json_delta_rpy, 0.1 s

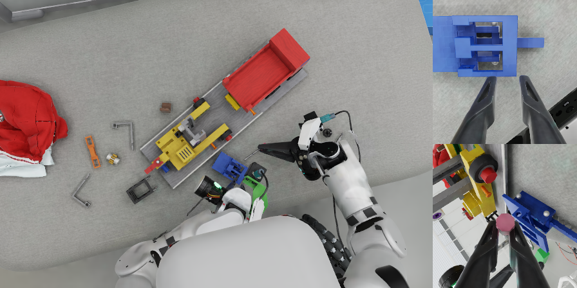R 258 -119 50, 34 80 -49, -53 -27 -80, 9. L 193 -46 41, 37 -22 -90, -69 -72 -10, 17. Camera 204 9 1023, 9 -3 -100, -22 -97 1

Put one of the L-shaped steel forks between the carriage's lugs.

{"right": {"grip": 0.00}, "left": {"position": {"x": 11.0, "y": 9.9, "z": 1.1}, "rotation": {"roll": 1.7, "pitch": -5.4, "yaw": -2.4}, "grip": 0.39}}
